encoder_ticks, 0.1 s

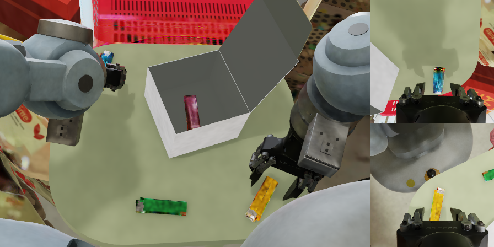R joints -132 -61 90 128 17 -25 -56, 229 -43 543, -10 5 -99, 43 90 0, 53. L joints 124 29 -63 -125 65 -4 37, 457 218 529, 57 -14 -81, 23 97 -1, 52. Camera 0 199 1207, 46 -16 -88, -8 -99 14
541,1353,3068,3504,2243,1769,1412,53,3455,2377,1336,630,2784,2004,2471,52

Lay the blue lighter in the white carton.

541,1353,3068,3504,2243,1769,1412,52,3489,2407,1326,662,2781,2024,2462,48
